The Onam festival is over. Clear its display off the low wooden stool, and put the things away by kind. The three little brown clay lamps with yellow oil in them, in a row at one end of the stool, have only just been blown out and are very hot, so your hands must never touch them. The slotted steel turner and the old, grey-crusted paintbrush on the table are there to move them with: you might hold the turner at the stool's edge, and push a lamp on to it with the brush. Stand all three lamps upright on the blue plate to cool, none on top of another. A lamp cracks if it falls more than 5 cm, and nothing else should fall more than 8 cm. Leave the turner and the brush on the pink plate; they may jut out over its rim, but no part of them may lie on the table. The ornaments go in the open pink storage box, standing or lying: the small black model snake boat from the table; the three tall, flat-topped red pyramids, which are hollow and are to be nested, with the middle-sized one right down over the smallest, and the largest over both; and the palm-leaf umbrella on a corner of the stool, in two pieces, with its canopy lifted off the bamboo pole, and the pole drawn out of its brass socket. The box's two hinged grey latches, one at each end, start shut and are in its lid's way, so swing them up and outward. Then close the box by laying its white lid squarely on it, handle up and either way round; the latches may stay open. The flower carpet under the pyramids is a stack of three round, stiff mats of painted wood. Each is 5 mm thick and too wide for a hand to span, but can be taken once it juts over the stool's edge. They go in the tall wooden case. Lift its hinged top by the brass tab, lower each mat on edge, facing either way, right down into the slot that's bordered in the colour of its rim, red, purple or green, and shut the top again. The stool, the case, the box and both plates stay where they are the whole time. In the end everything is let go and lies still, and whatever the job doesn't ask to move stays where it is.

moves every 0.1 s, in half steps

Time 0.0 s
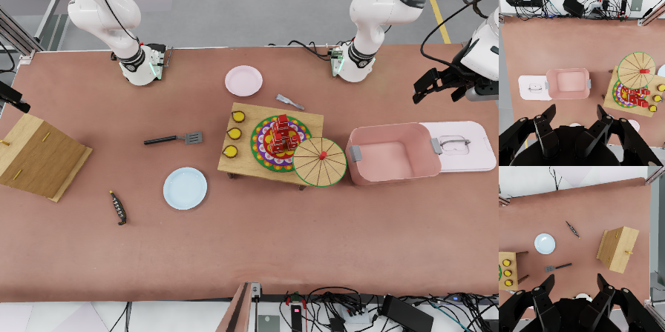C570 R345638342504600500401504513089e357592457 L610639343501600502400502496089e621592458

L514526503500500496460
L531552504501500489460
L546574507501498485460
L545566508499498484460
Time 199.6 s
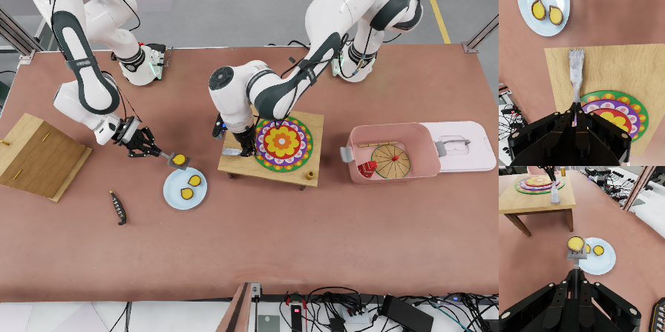C570 R402729349558578479465500406020e366595447 L498713341521597486521510597006e579623421

R443558448501510503490
R440558444501512503490
R433564441501514503490
R448554448501510503490
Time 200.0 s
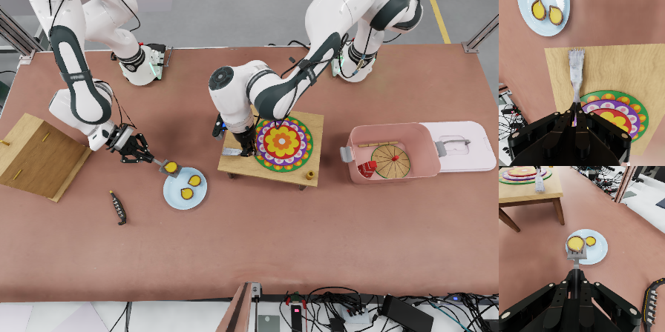C570 R393735345556579475459501409020e369597441 L498713341521597486521510597006e579623421

R459558451505506513490
R472562453508504524490
R492562458515504534490
R500562464521502544490
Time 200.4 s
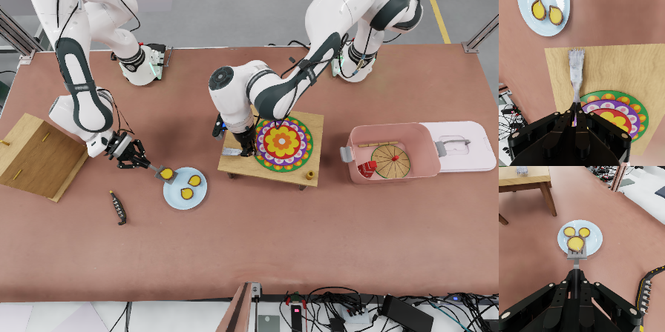C570 R388741342548584477456501410020e374600437 L498713341521597486521510597006e579623421

R510548469521500544490
R514534471517500542490
R508522470514500536490
R498514472511502532490
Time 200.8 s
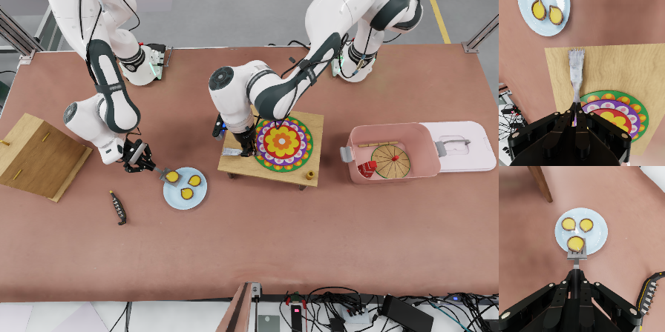C570 R393744341533593486457502410020e381603436 L498713341521597486521510597006e579623421

R493508472508502529490
R491504473507502526490
R489504477506500523490
R488504479506500523490
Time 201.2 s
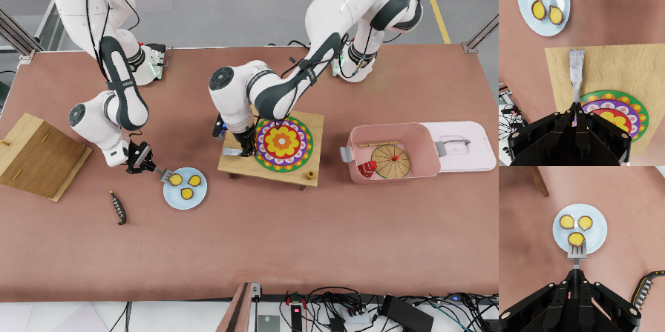C570 R393742340525596489456501410020e383603437 L498713341521597486521510597006e579623421

R481504484506500521490
R477504489506500519490
R470500494507500517490
R465496499506500514490
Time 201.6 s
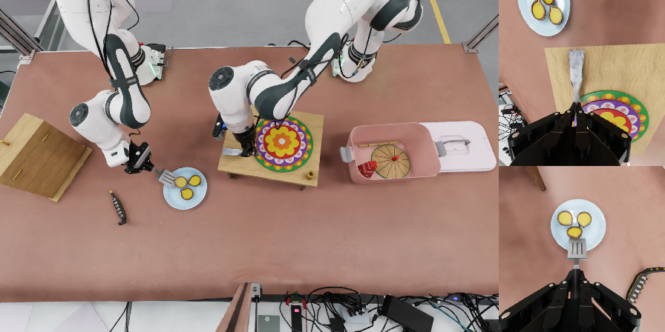C570 R391741339520597490456500410020e384603437 L498713341521597486521510597006e579623421

R462486504505500512490
R461476508504500506490
R458450517498500490490
R456426527491500473490
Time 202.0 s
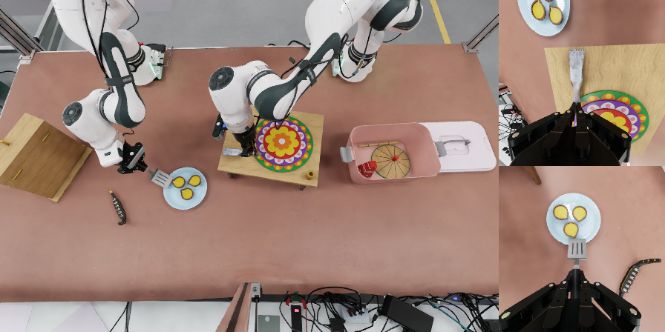C570 R384738339517598490455498410020e381601439 L498713341521597486521510597006e579623421

R468434529493498474490
R482448527494496479490
R498470521497496488490
R504488515498496495490
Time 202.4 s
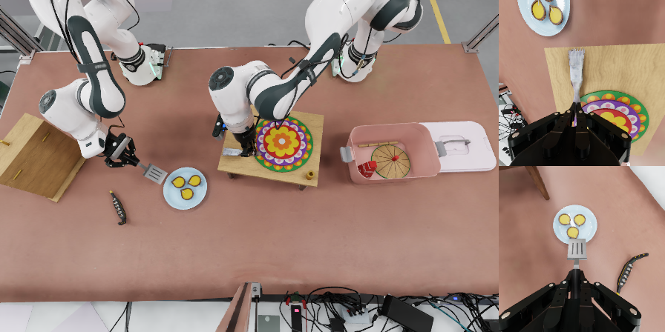C570 R381730342528595486454500411020e370596444 L498713341521597486521510597006e579623421

R503500508
R498506504500496504490
R497504501
R496502498
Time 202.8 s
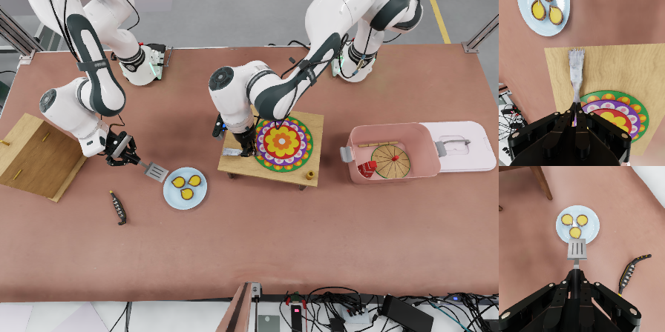C570 R382730343528595487456501410020e369596445 L498713341521597486521510597006e579623421

R495502496
R494502495
R493502496
R495502497
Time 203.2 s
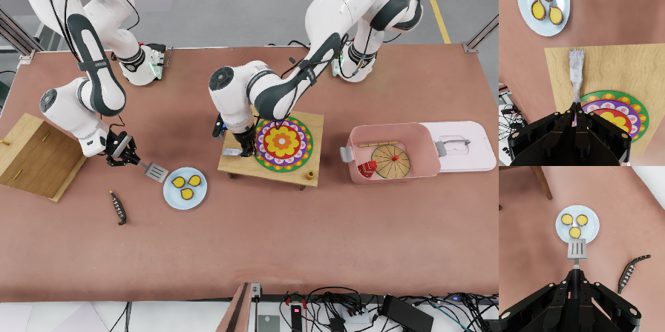C570 R381730343528595486456500410020e369596445 L498713341521597486521510597006e579623421

R496502498
hold
hold
hold
L498466513499498502495
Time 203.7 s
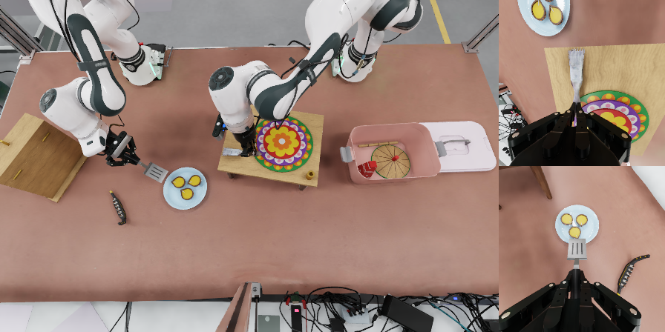C570 R381730342528595486456500410020e369596445 L498713341521597486521510597006e579623421

L498432526499496502495
L500434555499492502495
L509446582499488502495
L514468603500484500495
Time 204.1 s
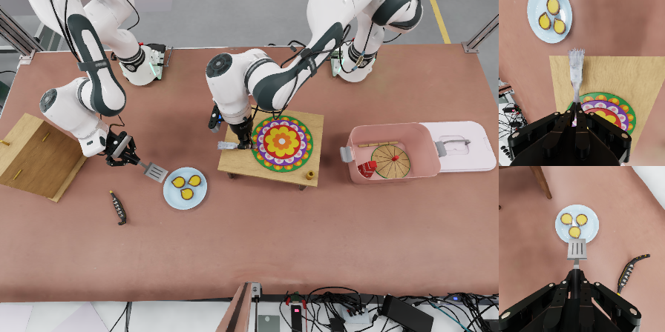C570 R381730343527595486456500410020e369596445 L494706347517598486516511598006e580620424

L523486589499488497495
L527496591499488497495
L526498593496486498495
L522498600498484499495
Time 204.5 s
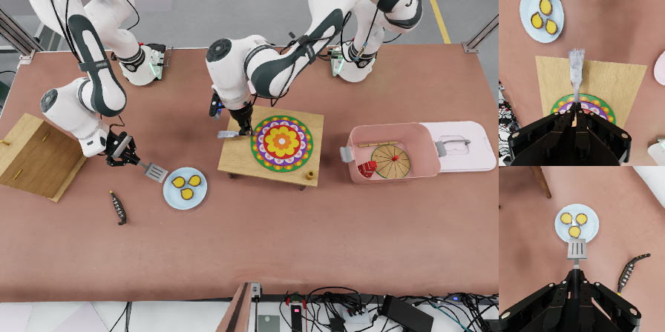C570 R381731343527595487456500410020e370596445 L494706360518598489509510599006e583614429

L523496585496488498495
L522492587496488498495
L523492589496488500495
L521494599496486500495
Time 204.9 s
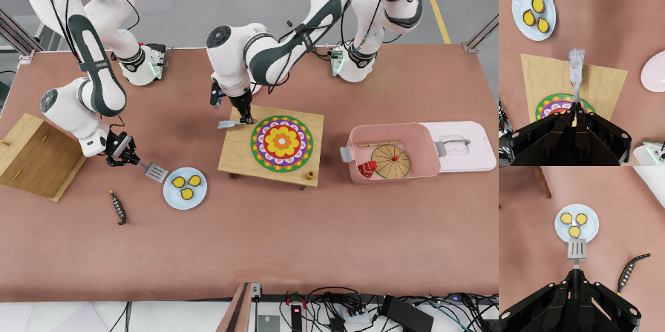C570 R381731343527595487456500410020e370596445 L494707372518598490503510600006e585610434

L522494582496488500495
L523494585496488500495
L522494587496486500495
L522494595497486501495
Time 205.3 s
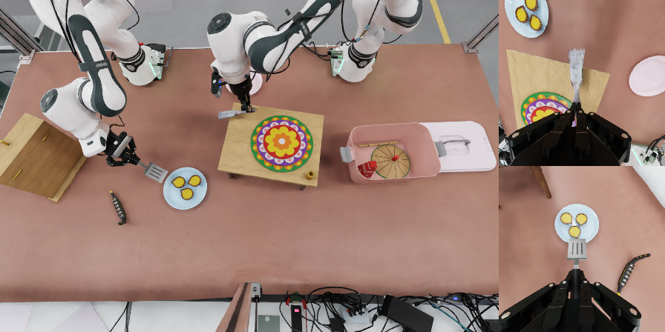C570 R381731343527595487456500410020e370596445 L494707384518598491496510599006e587606439

L522494578496488500495
L523492580496488500495
L523492585496486500495
L521494595495486502495
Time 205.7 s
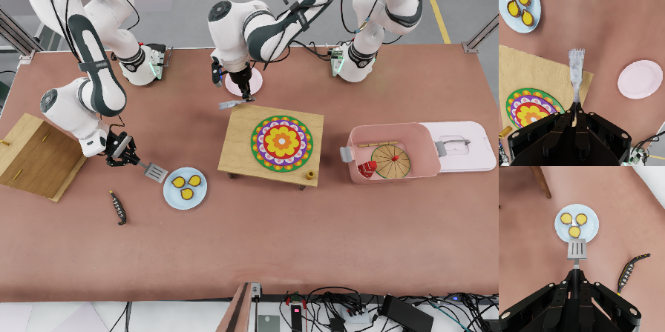C570 R381731342527595486456500410020e370596445 L494707396518598492489510599006e588603443

L520494577495488502495
L523494580496488500495
L524494583496486500495
L522494591497484501495
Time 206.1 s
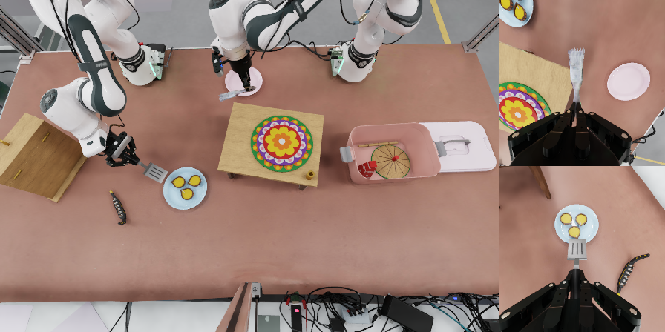C570 R381730342527595486456500410020e370596445 L494708409518598493482510598006e590601448

L521494575495488502495
L521494575495488502495
L521494579495488502495
L521494590495486502495
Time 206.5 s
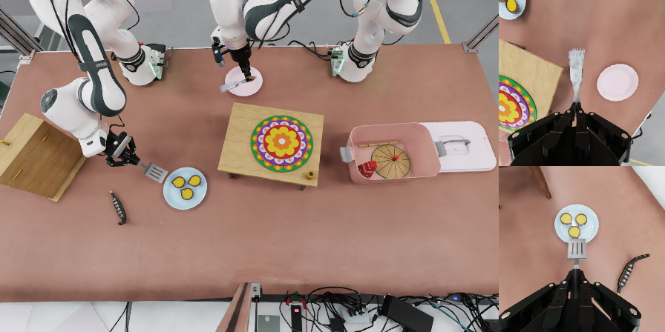C570 R381730342527595486456500410020e370596445 L494708419518598494477510597006e591600451

L520494572495488502495
L522500573495488502495
L523508576496486503495
L521514584496484503495
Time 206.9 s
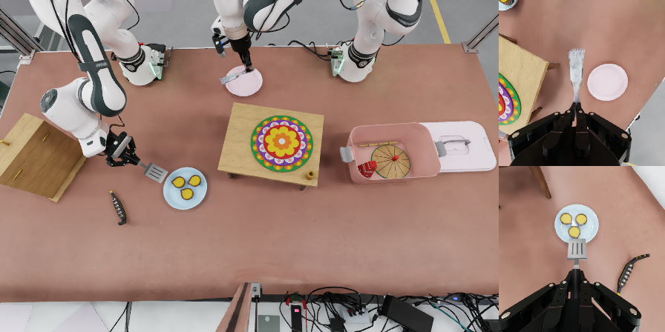C570 R381730342527595486456500410020e370596445 L493710433517598496469510595006e592598455

L521510562496488500495
L521516562496488500495
L520524563496486500495
L518534573496484503495
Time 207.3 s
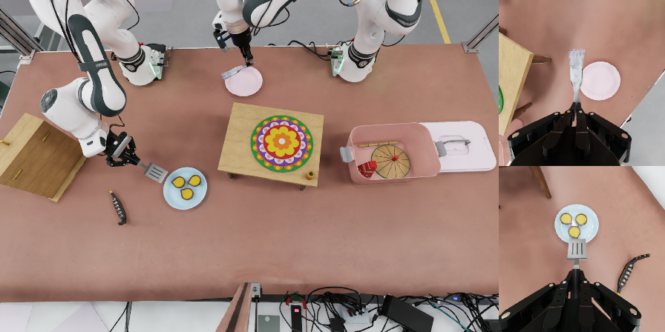C570 R381730342527595486456500410020e370596445 L494713443517598496463510592006e592598457

L519526556496488503495
L517536557497488501495
L517542557497486501495
L513554564497484501495
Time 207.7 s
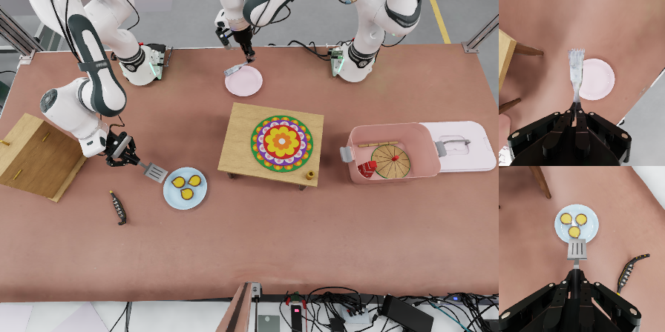C570 R381730342527595486456500410020e370596445 L495719452516599497456510589006e591598458

L511548554497488501495
L510554556498488499495
L508558557498488499495
L508566562497486501495
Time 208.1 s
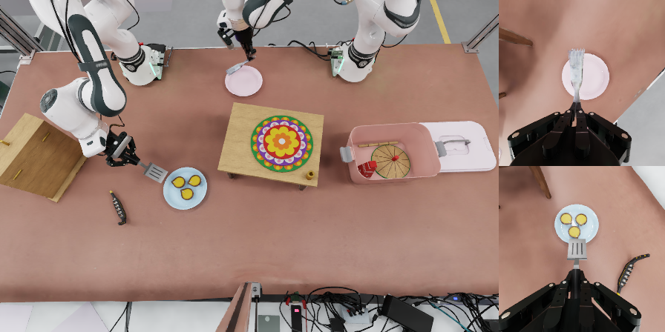C570 R381730342527595486456500410020e370596445 L495726462516599499450509586006e588599458

L507556550496490500495
L507562546496492500495
L507568541494492499495
L505576540493492501495
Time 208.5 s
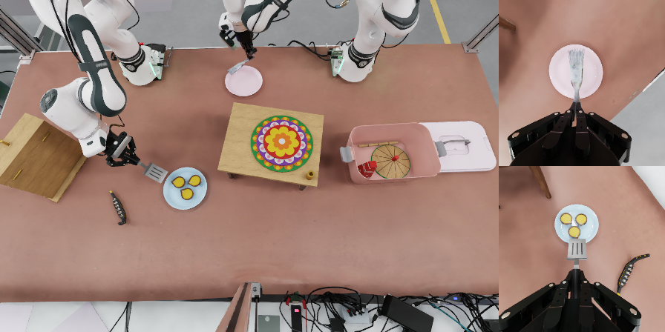C570 R381730342527595486456500410020e370596445 L495735471516599501444508582006e584602457

L506562525491496500495
L505566512491500500495
L506562496491502500495
L505562489491502500495
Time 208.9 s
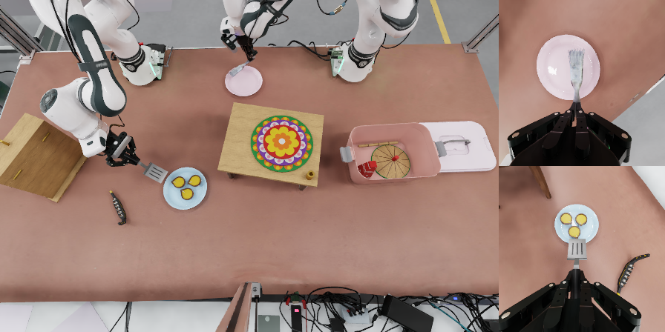C570 R381730342527595486456500410020e370596445 L495743476516599502441508580006e578605456

L506558487491502500495
L505552489491504500495
L505544489491504500495
L503534488491504500495
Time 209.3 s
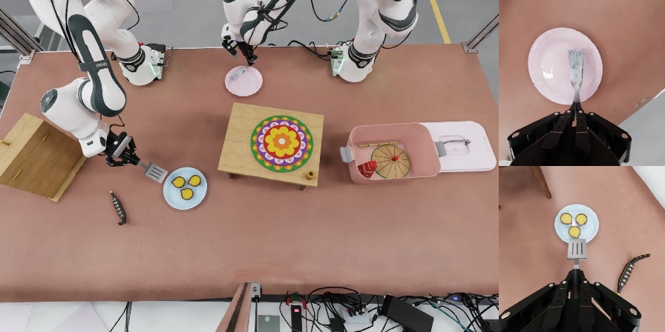C570 R381731342527595486456500410020e370596445 L495750476516599503440508580006e575608454

L502528487491504500495
L503526486490506502495
L501526485490506502495
L500526487490506502495
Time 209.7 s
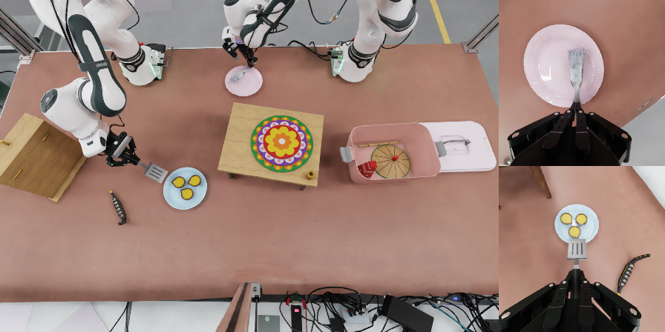C570 R381731342527595487456500410020e370596445 L495753476516599502440508580006e573610453

L502522487491506500495
L502516487491506500495
L502512487491506500495
L500508487490506502495
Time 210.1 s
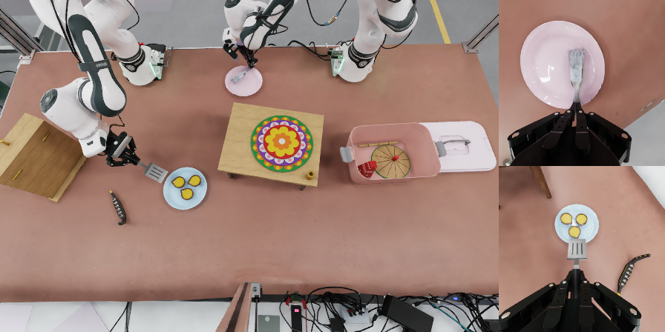C570 R381731342527595487456500410020e370596445 L496755476516599502441508580006e572610453

L498506486490506502495
L501506489493504501495
L501504494
L500502496
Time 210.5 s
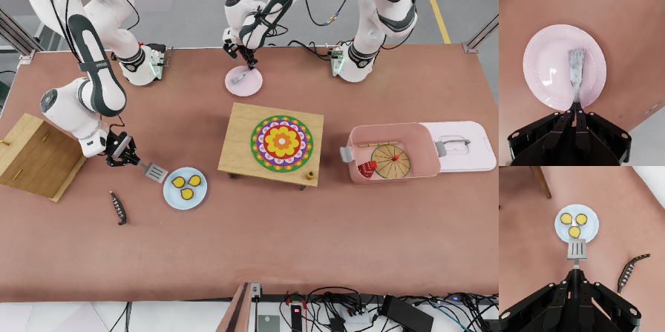C570 R381731342527595486456500410020e370596445 L496756475516599498442511581006e572611454

hold
hold
hold
L500500500500500500527
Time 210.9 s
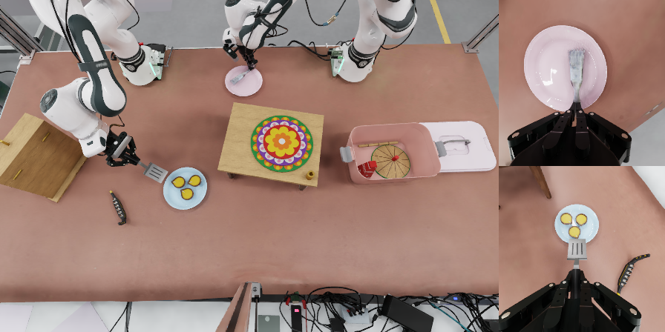C570 R381730342527595486456500410020e370596445 L496756474516599498442511581006e571611454

L500500500500500500527
L500500500500500500527
L502500501500500500514
hold
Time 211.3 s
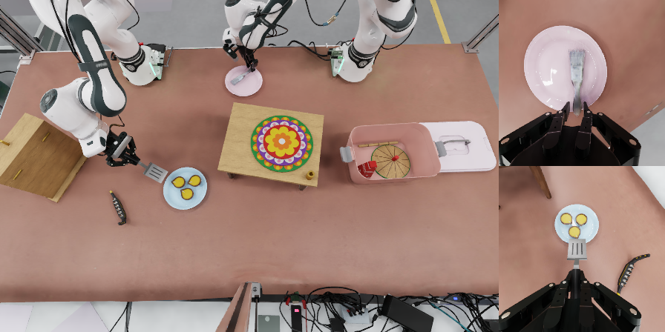C570 R381730342527595486456500410020e370596445 L496756474516599498442511581033e571611454

hold
hold
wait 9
L502452501500500500518
L502406501500500500518
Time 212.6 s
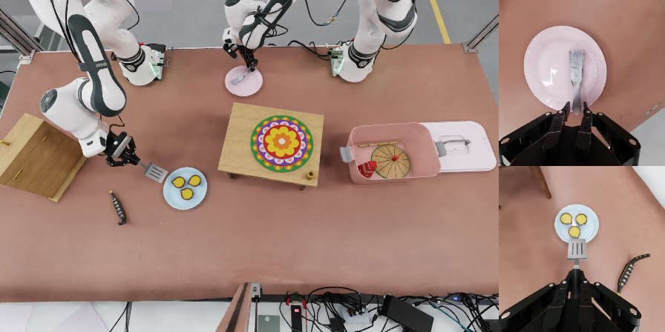C570 R381730342527595487456500410020e370596445 L495755474515599498442511581039e573610454

L511378478502504501518
L523358453503506499505
L540380428504512500500
L553410414504514500500
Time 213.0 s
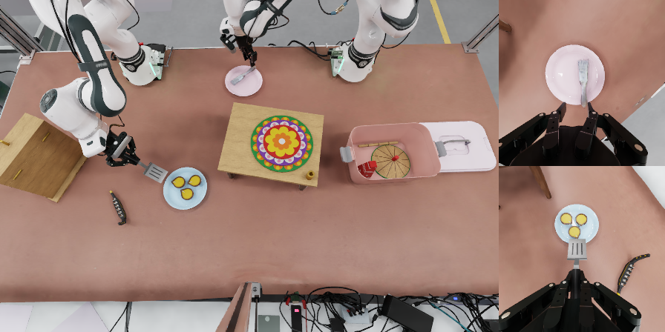C570 R381730342527595487456500410020e370596445 L495739468514599496445511583050e581603456

L562438414507516499500
L555462442508512497500
L553466446508512497500
L549464446507512499500
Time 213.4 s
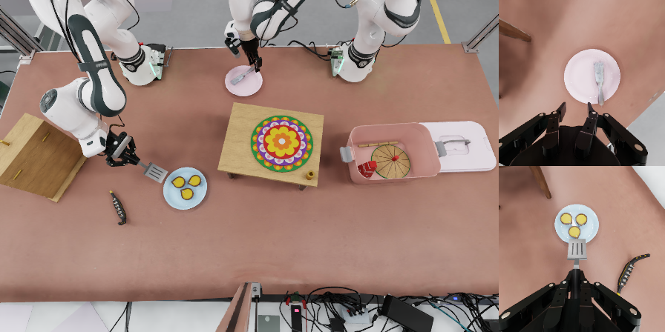C570 R381730342527595487456500410020e370596445 L500735456514599496451510587050e589599457

L549458435509516500500
L541460447508512502500
L544458441506512501500
L546456438505512503500
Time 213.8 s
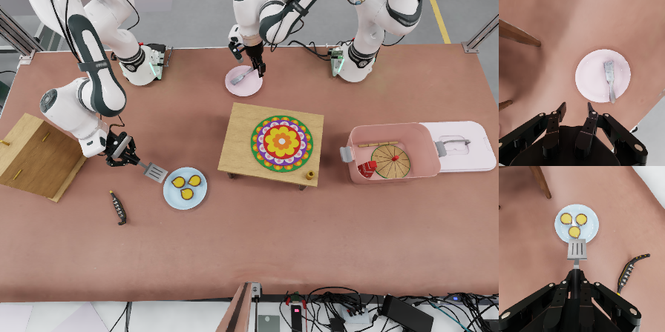C570 R381730342527595487456500410020e370596445 L505731446513599496457509590050e594597458

L549454431508514502500
L542460445508512502500
L544458441508512502500
L545458440506514501500
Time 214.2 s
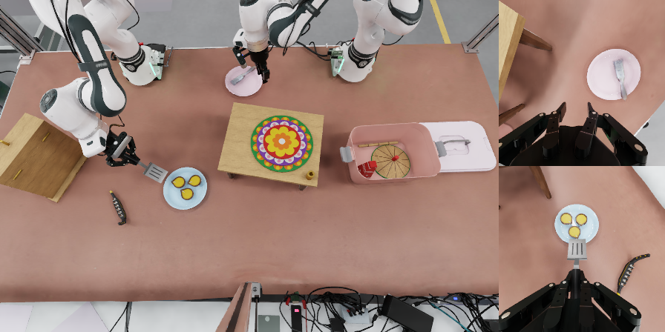C570 R381730342527595487456500410020e370596445 L509728435512599496464508593050e599595459

L549454432508516502500
L541460449508512502500
L541458447507512504500
L545458444507512504500
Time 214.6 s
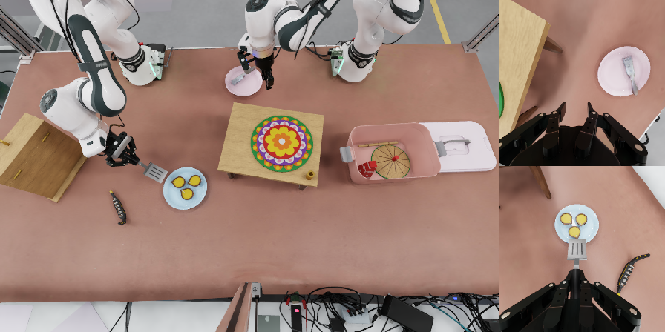C570 R381730342527595487456500410020e370596445 L513724425511599496470507595050e602594460

L547456436507514504500
L542460451508512502500
L541458449508512502500
L541458447510514503500
